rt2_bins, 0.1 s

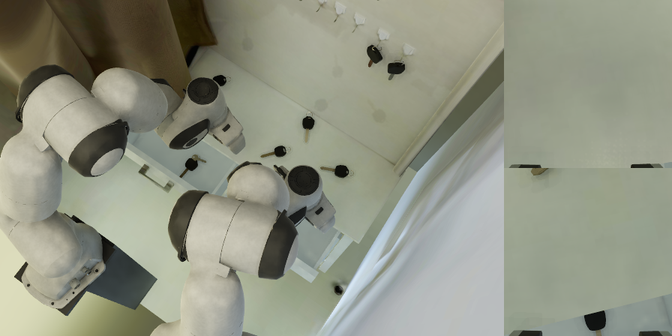R 431 -184 191, 8 -2 -100, -23 -97 0, 53. L 463 114 211, 6 -2 -100, -18 -98 1, 49. Camera 45 -295 1781, 24 16 -96, 57 -82 0

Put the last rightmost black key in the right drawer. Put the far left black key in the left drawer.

0 141 127 129 127 127 112 80 142 137 127 128 128 116 91
